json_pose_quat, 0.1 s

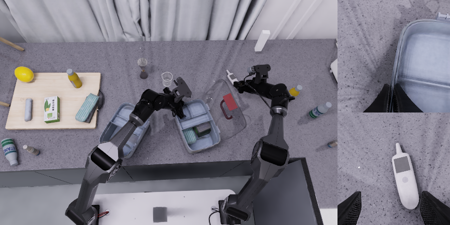R 518 -381 79, 61 36 -71, 25 -93 -26, 62. L 417 -108 89, 27 -53 -80, -89 -45 0, 5. Camera -1 0 1013, 38 -5 -92, -4 -100 4
{"right": {"position": [0.518, -0.381, 0.079], "rotation": [0.168, -0.922, -0.071, -0.343], "gripper": 0.062}, "left": {"position": [0.417, -0.108, 0.089], "rotation": [0.165, 0.808, -0.498, 0.269], "gripper": 0.005}}

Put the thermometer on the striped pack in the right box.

{"right": {"position": [0.519, -0.393, 0.067], "rotation": [0.103, -0.891, -0.169, -0.408], "gripper": 0.063}, "left": {"gripper": 0.000}}
